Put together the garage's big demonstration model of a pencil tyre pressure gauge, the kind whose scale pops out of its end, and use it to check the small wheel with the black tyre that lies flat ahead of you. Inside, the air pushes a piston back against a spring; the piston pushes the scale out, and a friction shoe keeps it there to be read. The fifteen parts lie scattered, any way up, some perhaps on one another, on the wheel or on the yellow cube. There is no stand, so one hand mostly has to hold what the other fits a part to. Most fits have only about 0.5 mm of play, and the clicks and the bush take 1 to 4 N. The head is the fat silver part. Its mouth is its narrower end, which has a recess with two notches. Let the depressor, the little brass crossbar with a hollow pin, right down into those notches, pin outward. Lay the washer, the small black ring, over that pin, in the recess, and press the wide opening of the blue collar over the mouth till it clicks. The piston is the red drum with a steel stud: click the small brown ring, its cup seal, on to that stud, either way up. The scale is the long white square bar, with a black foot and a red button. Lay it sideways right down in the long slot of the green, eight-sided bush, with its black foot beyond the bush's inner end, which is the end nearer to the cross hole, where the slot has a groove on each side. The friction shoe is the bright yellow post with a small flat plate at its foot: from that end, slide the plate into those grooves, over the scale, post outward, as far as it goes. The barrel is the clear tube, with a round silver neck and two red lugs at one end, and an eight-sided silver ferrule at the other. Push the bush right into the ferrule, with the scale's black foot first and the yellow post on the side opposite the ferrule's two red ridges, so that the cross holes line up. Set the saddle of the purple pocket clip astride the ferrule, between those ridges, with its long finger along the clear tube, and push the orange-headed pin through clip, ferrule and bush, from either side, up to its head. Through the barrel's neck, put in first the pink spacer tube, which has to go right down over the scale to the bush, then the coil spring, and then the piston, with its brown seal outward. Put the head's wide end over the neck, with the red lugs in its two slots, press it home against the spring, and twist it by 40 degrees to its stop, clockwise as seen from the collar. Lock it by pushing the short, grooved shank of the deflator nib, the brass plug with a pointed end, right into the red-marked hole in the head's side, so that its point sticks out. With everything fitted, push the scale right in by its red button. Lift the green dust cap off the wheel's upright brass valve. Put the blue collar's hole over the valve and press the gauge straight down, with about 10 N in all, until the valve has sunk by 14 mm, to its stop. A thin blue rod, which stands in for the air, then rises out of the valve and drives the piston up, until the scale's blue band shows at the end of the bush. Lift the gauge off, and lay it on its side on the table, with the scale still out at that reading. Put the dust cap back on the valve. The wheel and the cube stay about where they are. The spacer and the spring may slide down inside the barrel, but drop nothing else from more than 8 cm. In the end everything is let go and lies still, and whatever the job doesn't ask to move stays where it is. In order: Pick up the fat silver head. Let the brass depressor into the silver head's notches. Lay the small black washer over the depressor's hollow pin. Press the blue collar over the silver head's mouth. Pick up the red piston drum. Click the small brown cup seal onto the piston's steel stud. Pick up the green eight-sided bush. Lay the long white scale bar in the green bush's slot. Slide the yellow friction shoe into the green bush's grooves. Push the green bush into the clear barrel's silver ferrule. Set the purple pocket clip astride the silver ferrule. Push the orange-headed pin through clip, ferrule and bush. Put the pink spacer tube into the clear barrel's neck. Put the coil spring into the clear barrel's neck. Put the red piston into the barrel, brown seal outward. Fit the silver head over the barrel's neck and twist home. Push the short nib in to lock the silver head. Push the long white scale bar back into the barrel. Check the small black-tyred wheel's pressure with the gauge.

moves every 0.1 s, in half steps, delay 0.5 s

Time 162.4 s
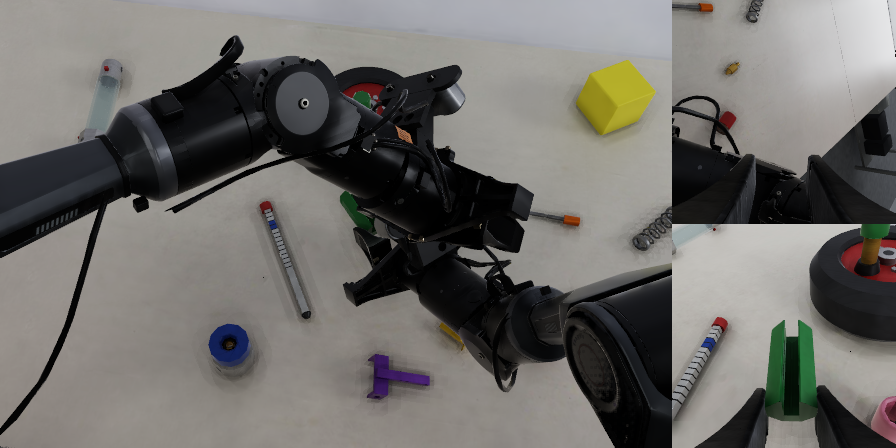C561 R514667346450546573585512551027 L536626315573568496562431462029

R560388495508508483490 L396592538482454543500
R551376492516500473490 L393590542484454543500
R531412491513498480490 L389590545488456542500
R515452494508498489490 L387592545490458544500
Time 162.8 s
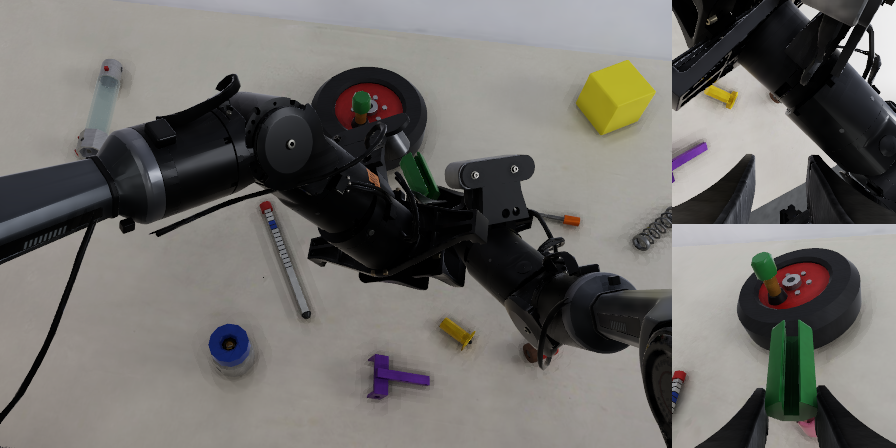C561 R530658349462550578592528527027 L523641314558582496581442488029

R504482497 L387592545493462548500
R502488500 L390592547495466549500
R500488500 L422568530497478537500
R500488500 L453540513499490522500
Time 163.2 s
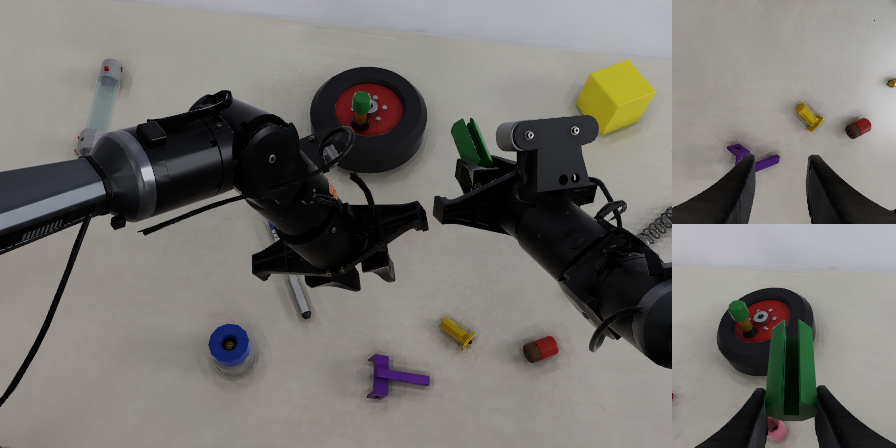C561 R538643348469550581595518526027 L510652320542591501590458512029

R500488500 L480518503500498510500
R500492500 L490510498
R500496500 L491510497
L491510497
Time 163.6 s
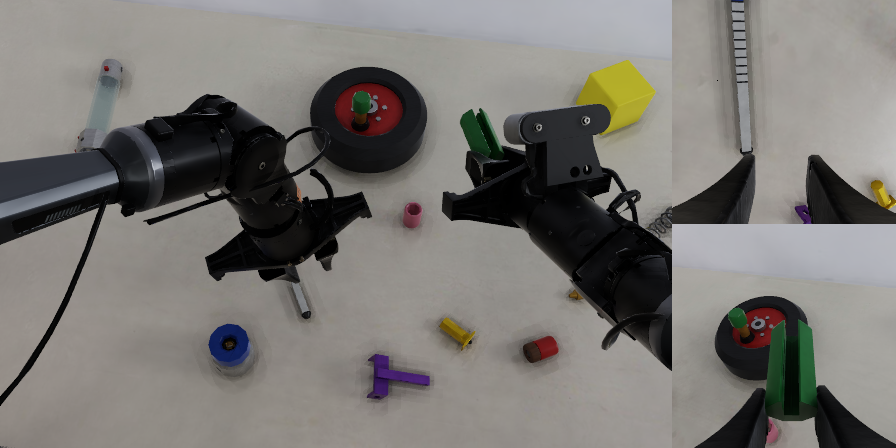C561 R540640348470550581595515527027 L494665328520598505592479533029

L491510497
L493508497
L497504496
L498504498
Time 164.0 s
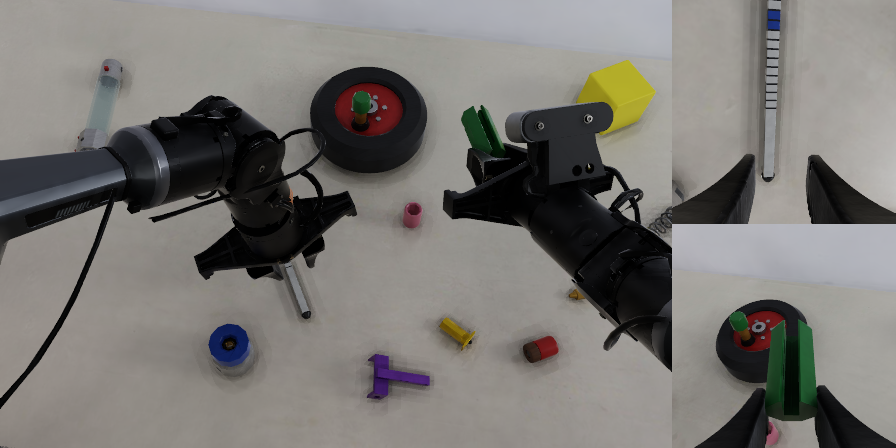C561 R540639348470549582595514527027 L491667330515599506592484536029

L498504498
L498502498
L500500498
hold
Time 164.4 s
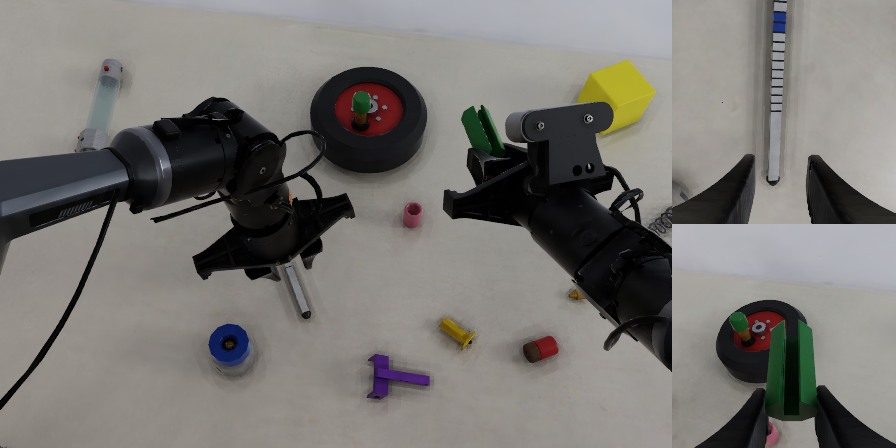C561 R540639348470549582595514527027 L490668330514599506592485535029

L502520498504500501500
L502536498506500501500
L504544499508500501500
L510540502510500499500
L513530504510500499500
L513522504510500497500
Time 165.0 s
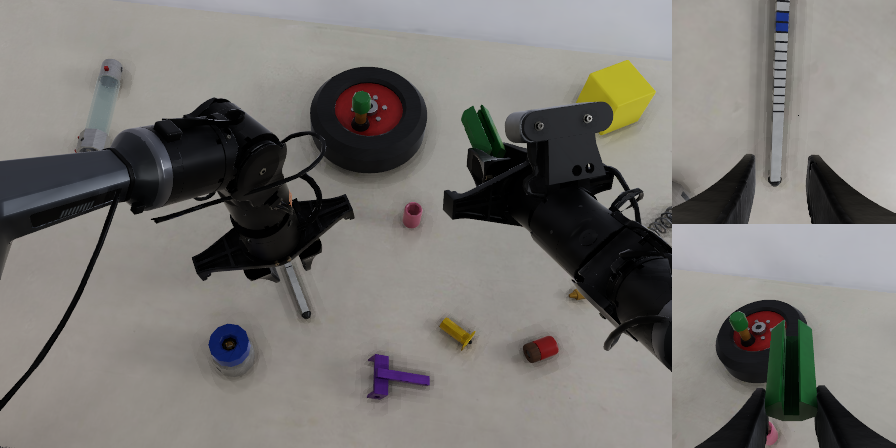C561 R540639348470549582595514527027 L489668330512599505592487536029

L513518506508500497500
L513516506506500497500
L513516506
L513516506
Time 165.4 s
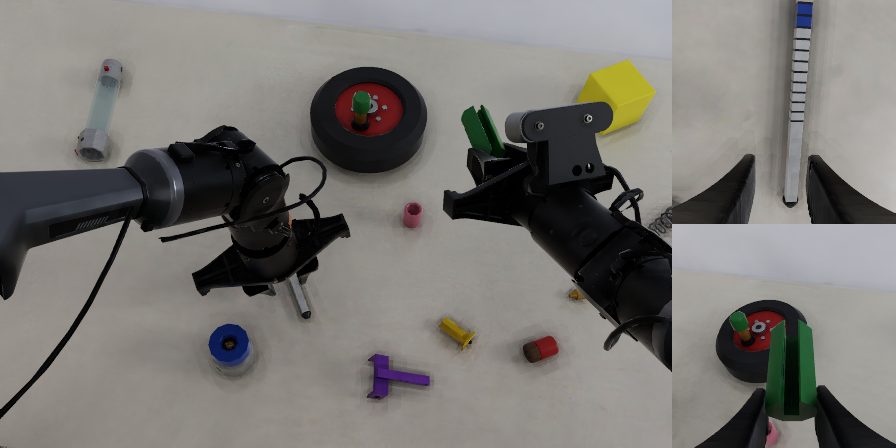C561 R540639348470549582595514527027 L488675329510599508593488536029

L513512506
L511506504503500495485
L511500504503500495485
L511500504503500495478
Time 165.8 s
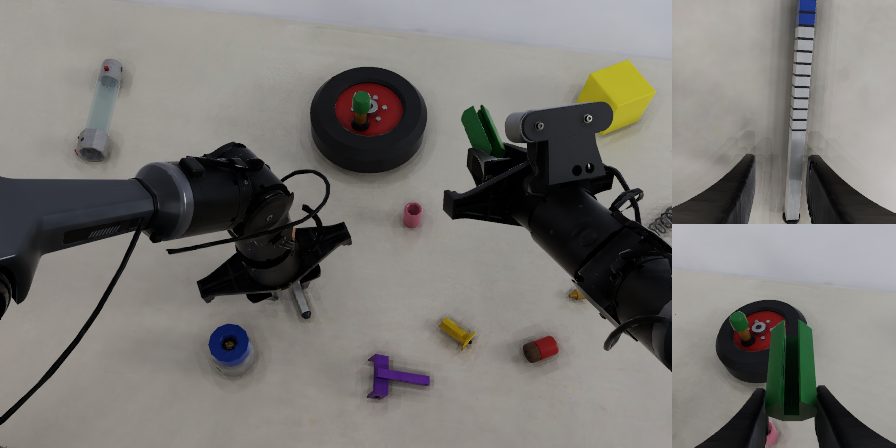C561 R540639348470549582595514527027 L489679329509599510593488536029

L510500502503502495485
L510500502504502497494
L509500503502502498494
L506500501502500498494
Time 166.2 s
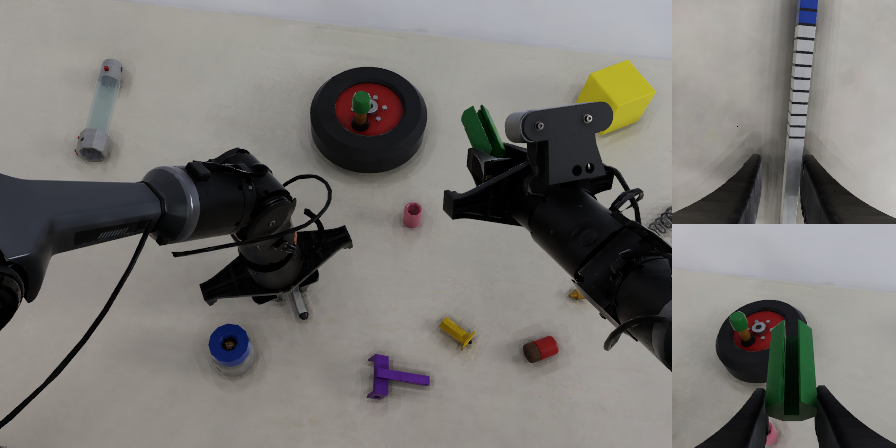C561 R540639348470549582595514527027 L489680329509599510593488536018

hold
hold
hold
hold
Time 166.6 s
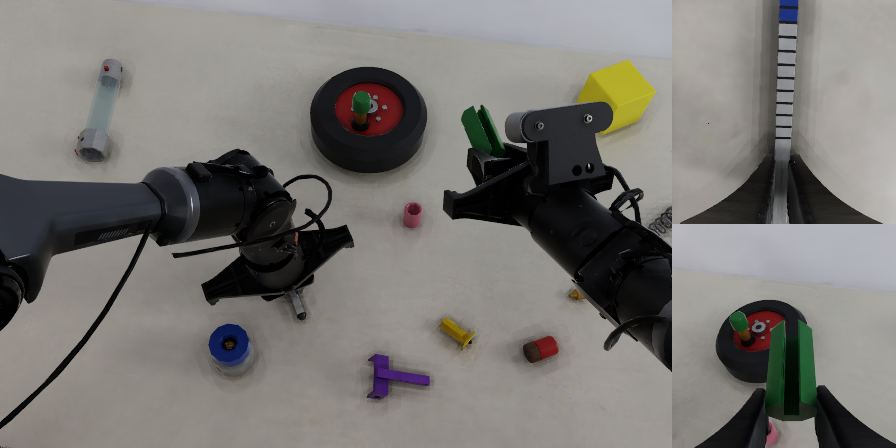C561 R540639348470549582595514527027 L490680329511599511593486535007

hold
hold
R510500502499502496490 L501468506504504499494
R519502505499502494490 L504436514506508499494
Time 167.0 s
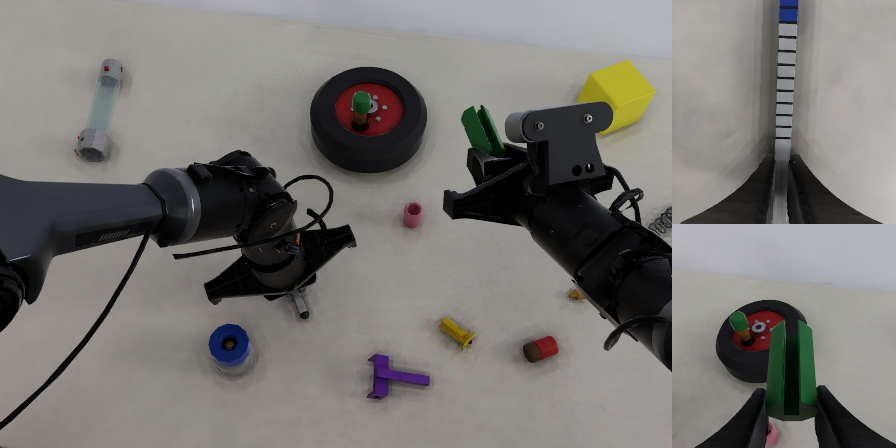C561 R540639348470549582595514527027 L490680330511599512592485535007

R519502503 L514422540519522495494
R512502502 L524418565533536491494
R504502501 L533424586545546491494
L541426597551552490494
L543420601555552490494
L543416601557552491494
L545414596558552493494
L546412592558552497494
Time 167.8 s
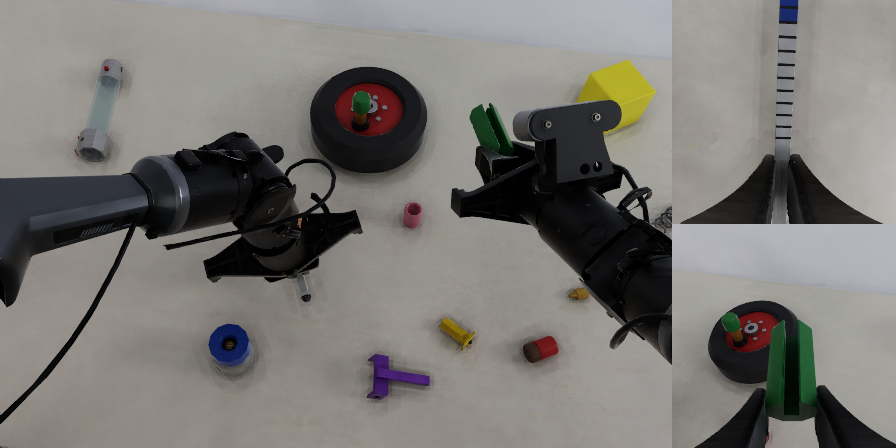C561 R542639348471549582596513526027 L493672335516597521596480518007

L545410586559550499494
L545410582559550501494
L544412576561548503494
L543414572561548503494
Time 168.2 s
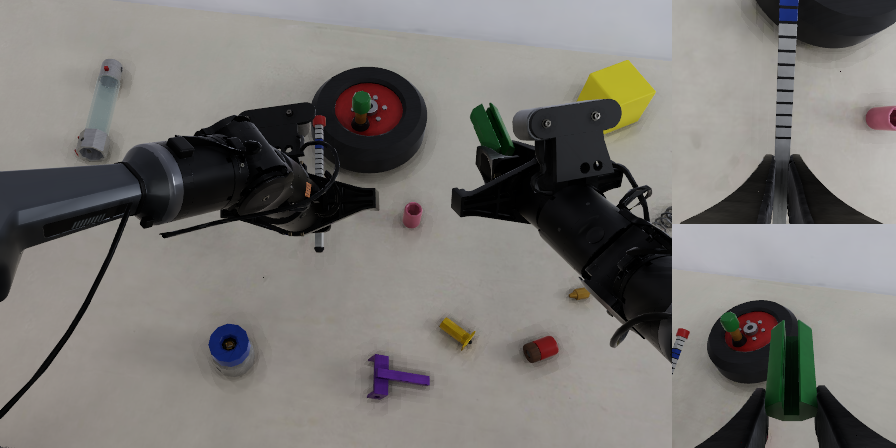C561 R542639349472549582596512526027 L500664349528588539596476484007

L544418564559546505494
L543420560560546509494
L542420552560544509494
L544420548562544511494
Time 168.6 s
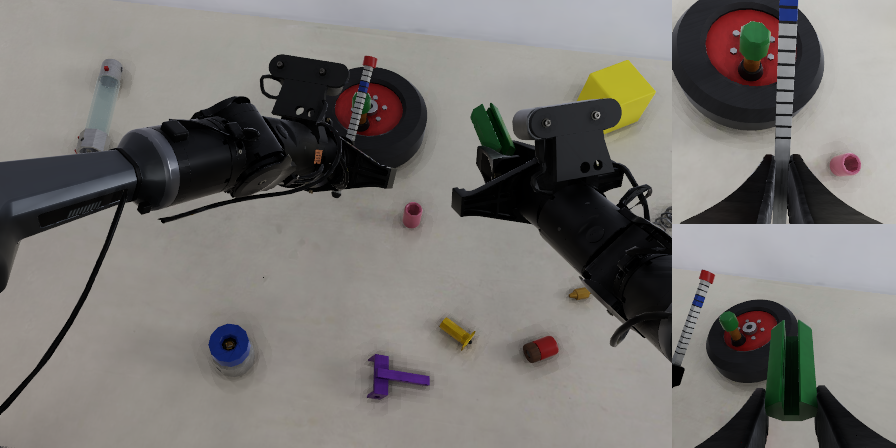C561 R542639349472550582596512526027 L507653360541574553587486452007

L543424542562542511494
L542426538562542511494
L541430532563542513494
L540432526565540513494
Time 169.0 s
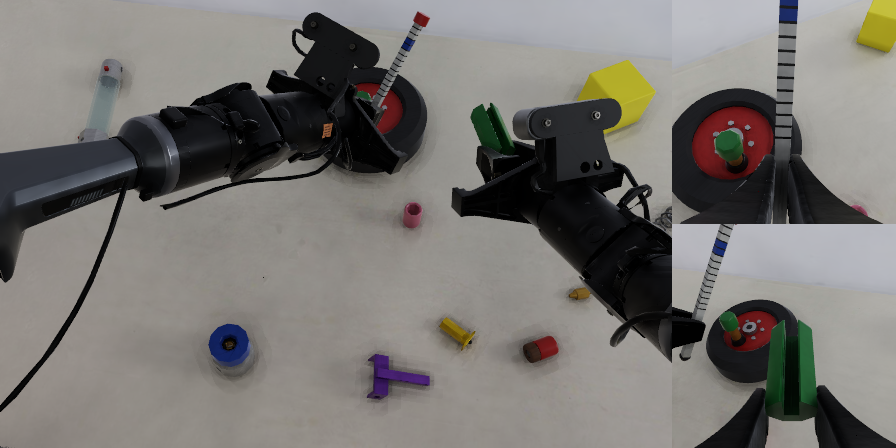C561 R542639349472550582596512526027 L515644368553559560571508430007

L539436520565540513494
L539440516565538513494
L538444510562538511494
L537450505565538513494
